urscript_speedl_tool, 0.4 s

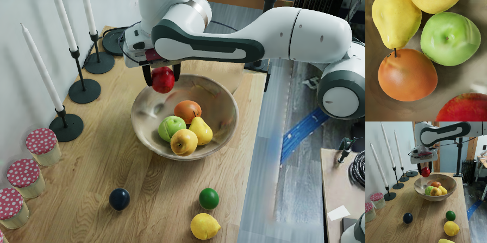R -64 913 830, 1 100 -1, -97 1 -24, 67. Camera 1087, 0 80 59, 100 0 0

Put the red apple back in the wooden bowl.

speedl(in_tool([0.050, 0.019, 0.153, -0.01, 0.01, -0.28]), a=5)
rq_move(152)
